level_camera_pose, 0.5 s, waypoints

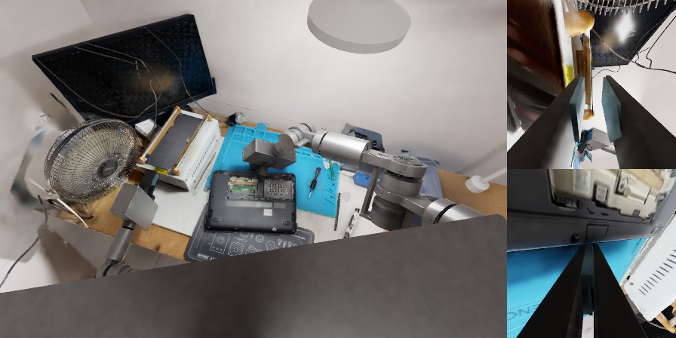R -5 742 437, -50 86 13, -87 -50 -7, 0. L -313 652 351, 20 -1 98, 0 -100 -1, 17. Base. Head -9 60. Camera 769, 0 87 50, 100 0 0
R499685359450586513413450493000 L422663338520499598500400499017 B500500500 E500500

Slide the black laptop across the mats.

R497686355450586508414450491000 L422663338520500598501400500017 B499500501 E500499
